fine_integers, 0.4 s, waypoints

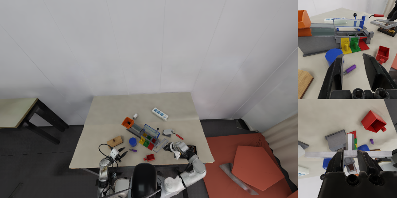R 274 -126 121, 19 56 -81, -72 64 28, 20. L 234 175 155, 67 -69 -28, -72 -69 -1, 31. Camera -47 -39 1093, 65 4 -76, 3 -100 -3
27354,-12636,12147,-9855,24644,6623,2005,23411,17528,15511,20223,-8665,15168,3100

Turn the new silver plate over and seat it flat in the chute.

27209,-8300,19214,-6283,23057,12069,0,22557,9719,18418,16379,-5034,14335,3023
